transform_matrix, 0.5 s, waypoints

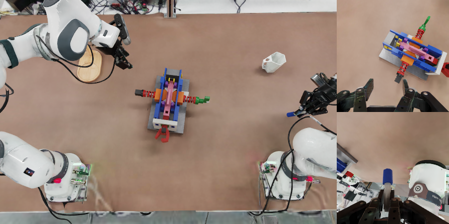R 198 -546 219, -48 65 -58, -56 -74 -37, 13. L 401 189 330, 8 -38 -92, -95 -32 4, 58. Camera -86 22 1039, 34 0 -94, -1 -100 0
right matrix: 0.675 -0.559 -0.482 0.198 -0.149 -0.743 0.652 -0.546 -0.723 -0.369 -0.585 0.219; gripper: 0.013
left matrix: 0.307 -0.948 0.084 0.401 -0.868 -0.315 -0.384 0.189 0.390 0.044 -0.920 0.330; gripper: 0.058

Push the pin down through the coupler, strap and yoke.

right matrix: 0.817 -0.052 -0.574 0.179 0.457 -0.549 0.700 -0.406 -0.351 -0.834 -0.424 0.289; gripper: 0.000
left matrix: -0.395 -0.864 0.312 0.360 -0.878 0.255 -0.406 0.120 0.271 -0.434 -0.859 0.370
